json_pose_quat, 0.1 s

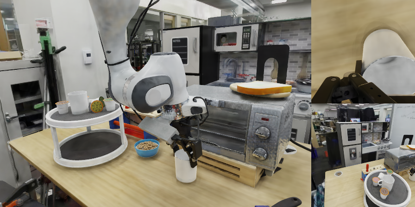R 507 -177 68, 17 -6 -98, 36 93 0, 71. Camera -31 -427 433, 81 52 -28, 53 -85 -5
{"arm": {"position": [0.507, -0.177, 0.068], "rotation": [0.092, 0.182, 0.979, -0.016], "gripper": 0.071}}

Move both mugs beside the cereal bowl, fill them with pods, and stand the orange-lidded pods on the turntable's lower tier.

{"arm": {"position": [0.509, -0.183, 0.066], "rotation": [0.102, 0.177, 0.979, -0.021], "gripper": 0.057}}
